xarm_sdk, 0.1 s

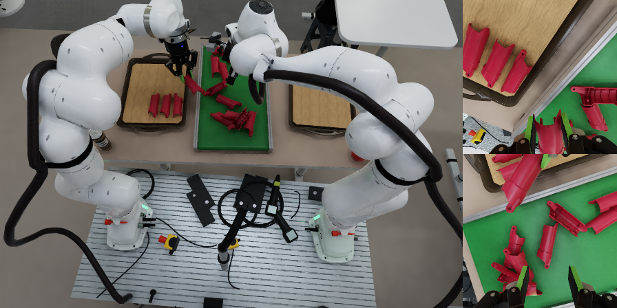R 459 14 204, 6 22 -97, 96 -26 0, 57. L 490 196 163, -28 -15 -95, 64 -76 -7, 35. Camera -274 3 1085, 42 0 -91, 4 -100 1
right.set_servo_cartesian([459.3, 13.8, 204.5, 179.9, -12.9, 74.8])
right.set_gripper_position(551)
left.set_servo_cartesian([489.7, 195.5, 162.6, -175.8, 18.0, 41.6])
left.set_gripper_position(343)

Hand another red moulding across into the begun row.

right.set_servo_cartesian([487.4, 25.5, 180.3, 179.1, -6.6, 89.0])
right.set_gripper_position(549)
left.set_servo_cartesian([485.5, 257.1, 138.7, -177.1, 18.1, 29.6])
left.set_gripper_position(0)
